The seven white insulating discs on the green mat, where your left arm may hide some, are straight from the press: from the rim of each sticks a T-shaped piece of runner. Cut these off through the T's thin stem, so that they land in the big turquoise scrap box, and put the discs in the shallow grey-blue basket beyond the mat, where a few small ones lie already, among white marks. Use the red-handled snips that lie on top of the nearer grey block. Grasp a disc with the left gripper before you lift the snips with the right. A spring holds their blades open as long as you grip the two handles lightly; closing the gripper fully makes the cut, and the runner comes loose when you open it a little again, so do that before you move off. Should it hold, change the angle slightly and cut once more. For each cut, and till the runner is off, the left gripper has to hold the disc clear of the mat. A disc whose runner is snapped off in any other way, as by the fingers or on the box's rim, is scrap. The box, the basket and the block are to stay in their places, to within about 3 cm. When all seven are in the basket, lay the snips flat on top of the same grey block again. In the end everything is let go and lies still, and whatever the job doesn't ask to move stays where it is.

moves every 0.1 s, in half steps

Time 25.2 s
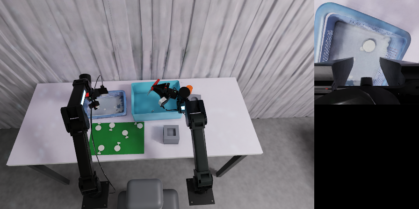C557 R493724428405487528488599507026 L401754419496597522454479586051

L509478441499454490500
L508484443503454490500
L509490441503454490500
L509494439503454490500
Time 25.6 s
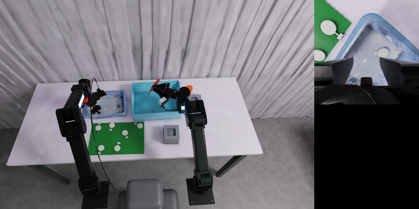C557 R493724428405487528488599507026 L403752406497598519430484570051

L509496437503454492500
L511496439505454493500
L508500443505454493500
L508506447505454493500
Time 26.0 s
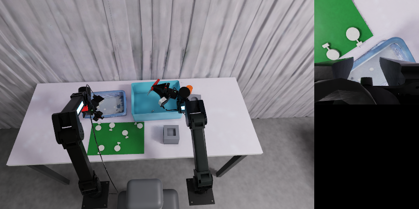C557 R493724428405487528488599507026 L406753392497598518413489548051

L507518454503454490500
L506526460503454490500
L501538476503458490500
L499542490505464493500
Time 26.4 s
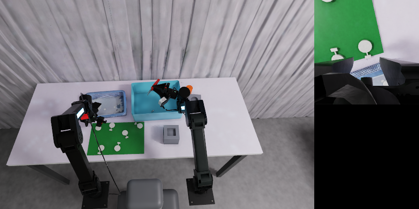C557 R493724428405487528488599507026 L408760384499599516403495523051

L498538500507470495500
L498522502505482497500
L495516509504488499500
L493518509504490499500
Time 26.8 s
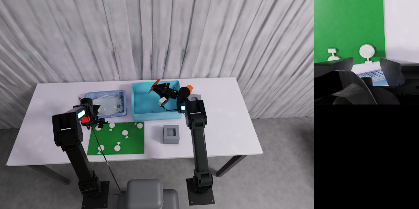C557 R493724428405487528488599507026 L408766384500599517401498512051

L495520509504490499500
L495514507504492501500
L495512507502494500500
L495512507502494500500
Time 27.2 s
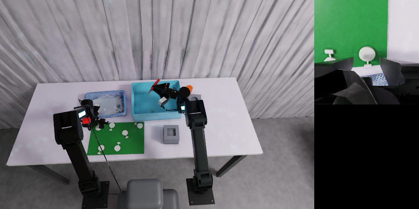C557 R493724428405487528488599507026 L409769384501599517400500508051

L495512507502494500500
L493512509504494501500
L493506507504496501500
L493500505
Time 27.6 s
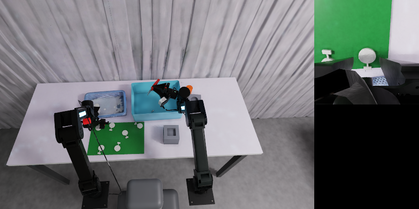C557 R493724428405487528488599507026 L408771385501599517400501505051

L493498503
L493498503
L493496503
L493498503
L495498503
L495496503
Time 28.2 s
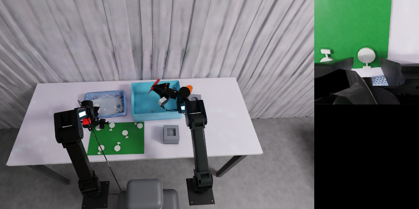C557 R493724428405487528488599507026 L408772385501598518400500505051

L496498501
hold
hold
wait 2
L500504500
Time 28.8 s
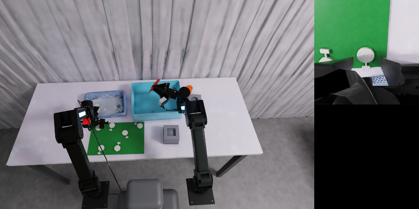C557 R493724428405487528488599507026 L408771385501598518400500505051

L500510500
L500516500
L500520498
L500520498
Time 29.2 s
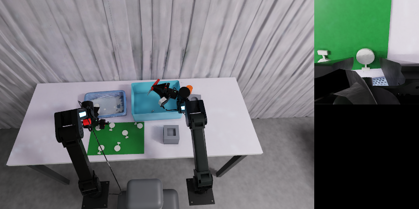C557 R493724428405487528488599507026 L408773385500598519400500504051

L500512498
L500506498
L500504498
L500504498
L500504498
L502504498
L500504498
L500504498
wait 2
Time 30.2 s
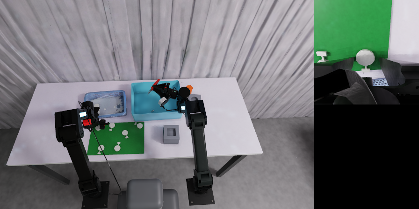C557 R493724428405487528488599507026 L408774386501598519400500505051

L502502498500500500460
L500502498500500500460
L500504498498498502461
L501504496498500502466
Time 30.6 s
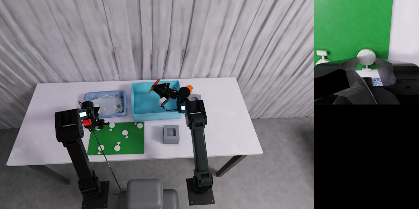C557 R493724428405487528488599507026 L408774386501598519400500505034

L499502496498500500466
L501502496498498500466
L501502496
L501502496
L501502496
L501502496
L501502496
L501502496
L501502496
L501502496
L499482492
L500462486
L506432485502506502490
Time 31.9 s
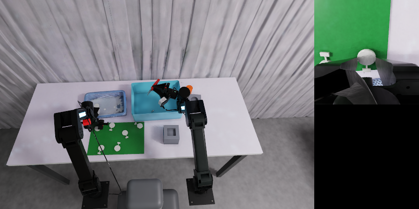C557 R493724428405487528488599507026 L408771384500598518400499505034

L511412494510514503490
L520418501515526506490
L527432506519534509490
L531442511521538511490
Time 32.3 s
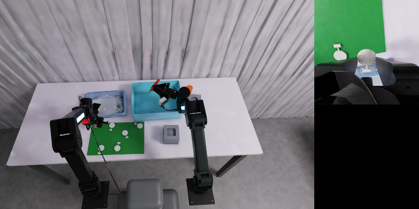C557 R493724428405487528488599507026 L411757383499596527402493520034

L530444516523540511490
L529444520525540512490
L529446520525540512490
L531446523525538512490
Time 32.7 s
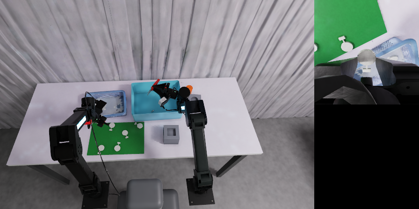C557 R493724428405487528488599507026 L416749386499592539411481542034

L533444521527538510490
L535446521527538510490
L537450522529538510490
L539454522529538510490
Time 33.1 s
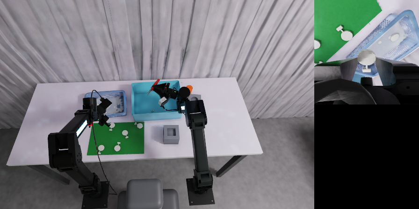C557 R493724428405487528488599507026 L421741388503585552424467557034

L541454522529538510490
L543454522531538511490
L544456520531538513490
L545458521532538513490
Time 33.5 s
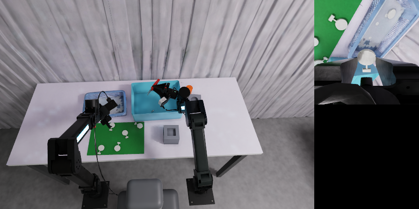C557 R493724428405487528488599507026 L428736391509576564442452566034

L547460523533536511490
L547462523533536511490
L549462521535536511490
L552462520535534509490
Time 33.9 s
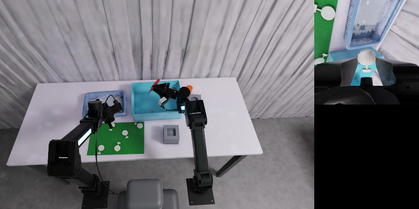C557 R493724428405487528488599507026 L436732394518565574461436566034

L552462520535534509490
L552464520537534509490
L554466520537534509490
L556470518537534509490
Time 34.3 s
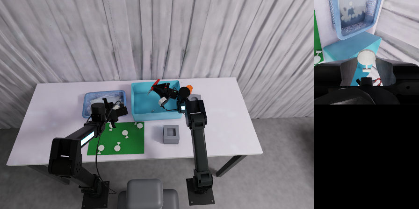C557 R493724428405487528488599507026 L444730396529552580479422558034

L556468518539532510490
L556470516539532510490
L556470516541532510490
L558470517541530508490
